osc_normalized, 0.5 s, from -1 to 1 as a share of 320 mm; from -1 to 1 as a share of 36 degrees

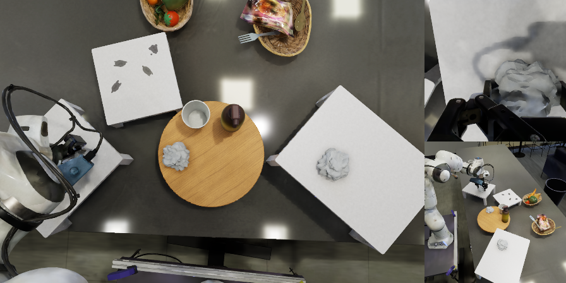R 412 405 120, 0 0 -100, -76 65 0, 78. Camera 425 20 899, 8 2 -100, 8 -100 -1

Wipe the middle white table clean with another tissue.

[-0.038, 0.086, -0.001, 0.000, 0.000, 0.000, 0.12]
